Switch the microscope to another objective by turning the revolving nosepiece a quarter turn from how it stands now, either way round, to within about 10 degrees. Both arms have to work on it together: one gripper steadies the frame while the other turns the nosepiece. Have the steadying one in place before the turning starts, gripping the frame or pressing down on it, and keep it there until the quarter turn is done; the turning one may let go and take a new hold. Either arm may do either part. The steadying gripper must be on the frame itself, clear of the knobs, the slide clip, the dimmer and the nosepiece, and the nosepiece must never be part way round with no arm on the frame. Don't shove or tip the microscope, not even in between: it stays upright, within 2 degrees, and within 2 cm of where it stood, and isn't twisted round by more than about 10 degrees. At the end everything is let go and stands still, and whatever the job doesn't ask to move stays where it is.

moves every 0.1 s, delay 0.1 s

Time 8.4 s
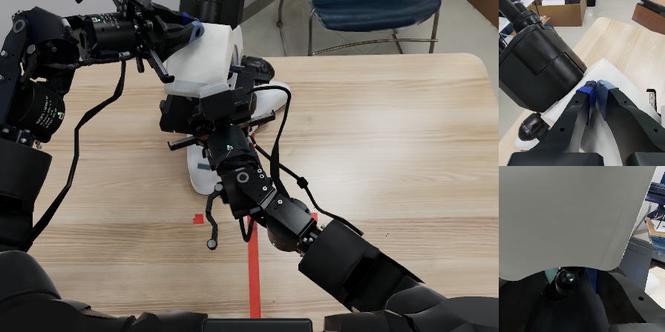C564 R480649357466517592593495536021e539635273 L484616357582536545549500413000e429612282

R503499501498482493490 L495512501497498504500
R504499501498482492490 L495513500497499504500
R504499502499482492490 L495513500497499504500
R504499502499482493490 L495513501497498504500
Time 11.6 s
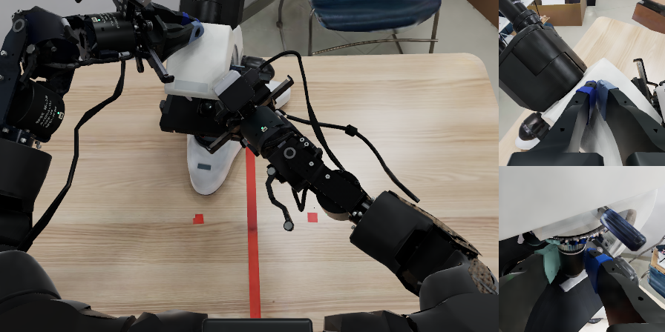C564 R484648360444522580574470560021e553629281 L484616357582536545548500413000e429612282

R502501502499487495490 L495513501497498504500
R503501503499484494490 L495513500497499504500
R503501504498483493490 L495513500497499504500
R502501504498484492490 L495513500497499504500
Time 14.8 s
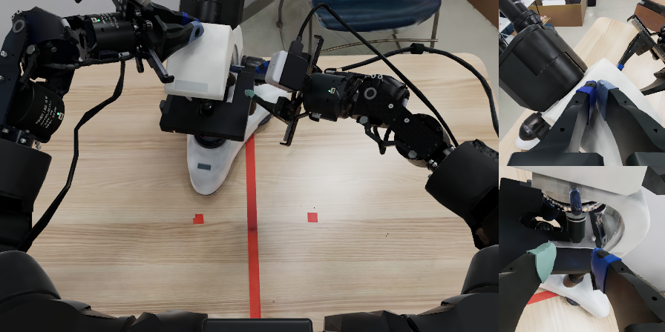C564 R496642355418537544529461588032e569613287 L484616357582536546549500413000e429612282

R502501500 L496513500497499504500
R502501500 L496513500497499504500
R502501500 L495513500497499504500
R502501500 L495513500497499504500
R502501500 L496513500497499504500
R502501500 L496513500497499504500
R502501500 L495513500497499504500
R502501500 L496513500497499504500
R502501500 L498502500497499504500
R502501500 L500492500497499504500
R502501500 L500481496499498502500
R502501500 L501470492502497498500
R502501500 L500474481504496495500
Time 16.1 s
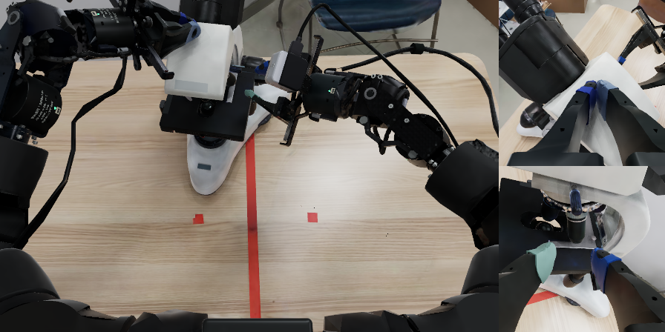C564 R496642355418537544529462588032e569613287 L482615356577543546552498415000e428611282

L500485474505496494500
L499494473504496495500
L502492480504498495500
L502492485504499496525
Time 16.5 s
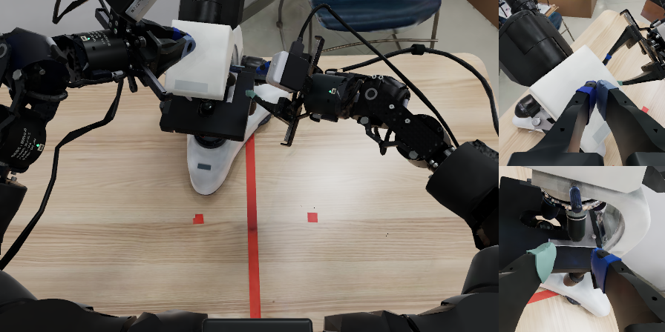C564 R497642355418537544530462588032e569613287 L482613348575540552558498418000e422612274

L501495488503499496525
L501495490503499496517
L501494492503499497500e499507491
L501493493503499497500e500507493
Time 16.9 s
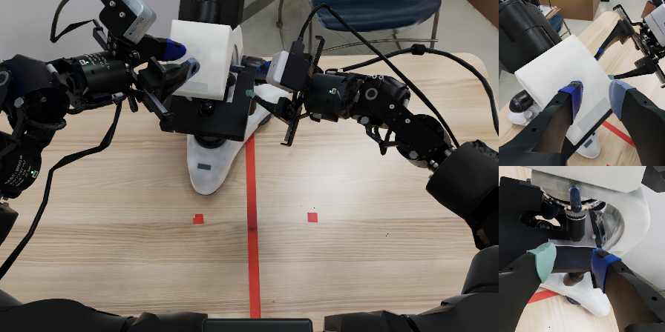C564 R497642355418537544530462588032e569613287 L481615343575538554559498420024e420613268

L501492494503499496500
L501493493503500496500
L500493494503500497500
L500492496502500497500
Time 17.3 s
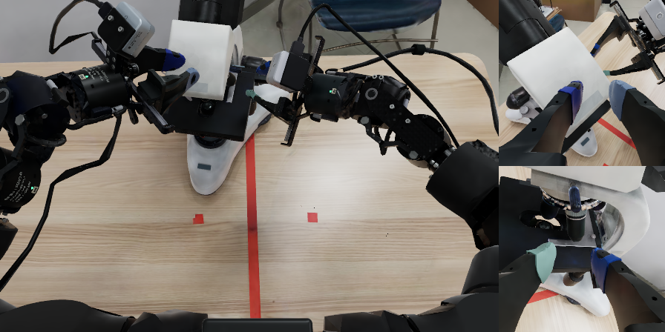C564 R497642355418537544530462588032e569613287 L481616340574537556561498421024e419615265

L502490498503500497500
L502489500503500497500
L502489500502500497500
L502489501502500497500
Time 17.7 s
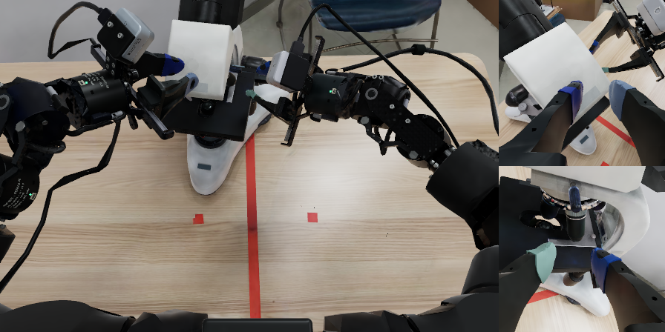C564 R497642355418537544530462588032e569613287 L481617339574537556561498421024e419615264

L502488501503501497500
L502489501503501497500
L502489501503501497500
L502489500502501497500
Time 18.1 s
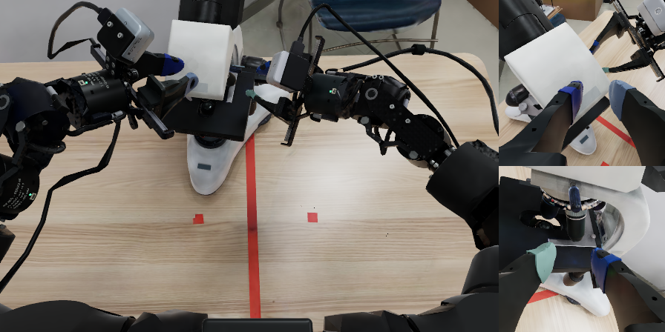C564 R497642355418537544530462588032e569613287 L481617339574537556561499421024e419615264

L502489501502500497500
L502489501503500497500
L502489501503501497500
L502489501502501497500
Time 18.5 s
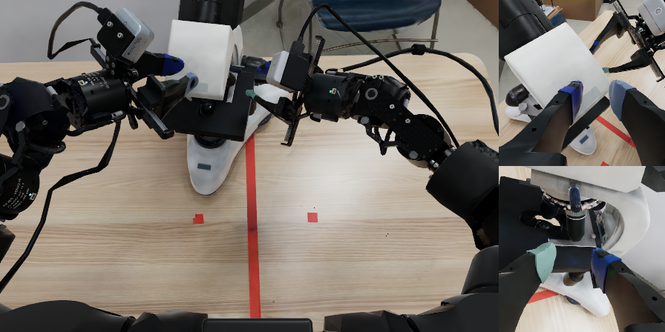C564 R497642355418537544530462588032e569613287 L481617339574537557561498421024e419615264

L502489501502500497500
L501490501503500497500
L502490500503501497500
L502489501502501497500
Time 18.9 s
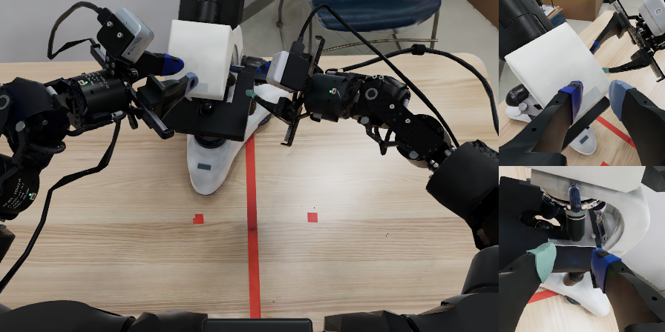C564 R497642355418537544530462588032e569613287 L481617339574537557561498421024e419615264

L502489501502500497500
L502489501503500497500
L502490500503501497500
L502489500503501497500
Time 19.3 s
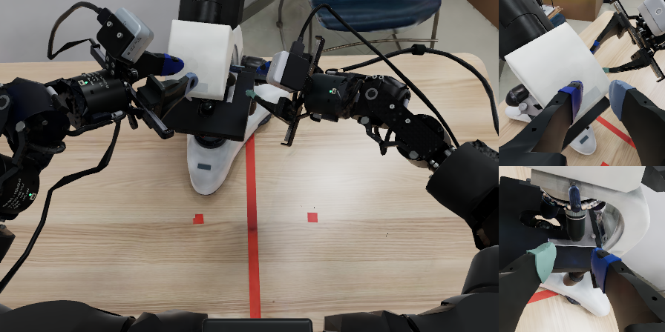C564 R497642355418537544530462588032e569613287 L481617339574537557562498421024e419615264

L502489501502500497500
L502489501502500497500
L502489501503501497500
L502489500503501497500
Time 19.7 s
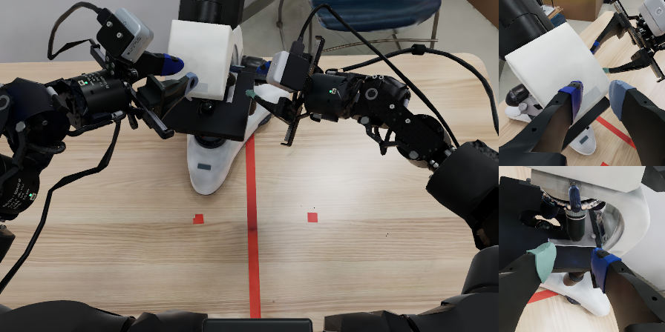C564 R497642355418537544530462588032e569613287 L481617340574537557562498421024e419615263

L502489500502501497500
L502489501502500497500
L501489501503500497500
L502489501503501497500
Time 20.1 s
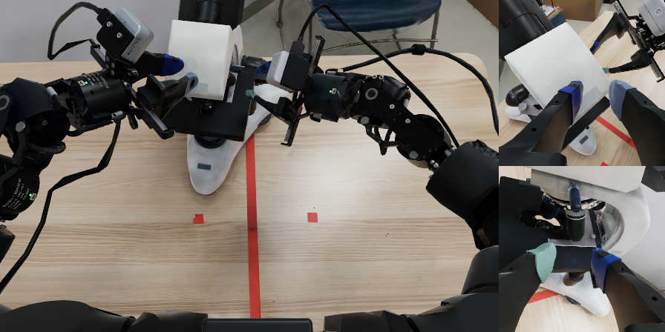C564 R497642355418537544530462588032e569613287 L481617339574537557562498421024e419615263

done
